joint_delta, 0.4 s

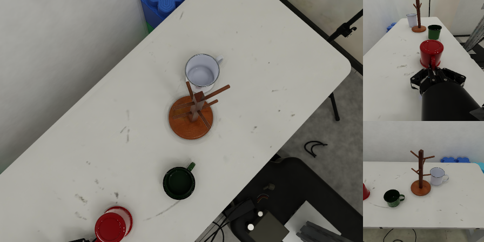R joints 77 -5 120 -62 -39 -104 -86, 345 398 31, 26 -82 -52, -95 -30 -1, 14. Camera 433 70 914, 13 -7 -99, -47 -88 0

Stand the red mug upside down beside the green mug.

R499492510497484499507529
